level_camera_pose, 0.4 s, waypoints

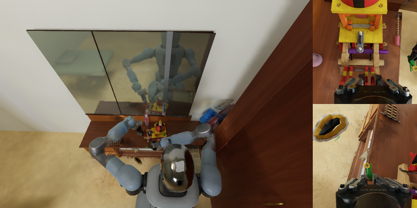R -77 1270 522, -53 81 23, -19 -38 90, 13. L -141 1236 640, 34 94 4, 11 0 -99, 21. Camera 1340, 0 75 66, 100 0 0
R481818381447581523481462590013 L465809410534594504511500401021

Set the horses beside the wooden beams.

R481818381447581523481461590000 L462809410533594503512500401000
